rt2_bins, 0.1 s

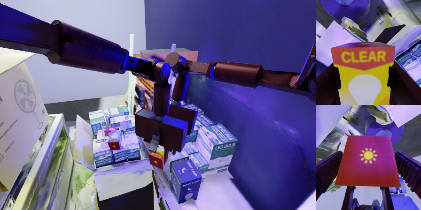R 534 -27 368, -48 25 -84, -47 -88 1, 69. L 495 -5 362, -7 3 -100, 48 88 0, 43. Base. Camera 136 -1 781, 86 0 -51, 0 -100 0

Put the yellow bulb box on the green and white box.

0 128 128 128 128 128 128 76 128 128 128 128 128 128 142 128 128 128
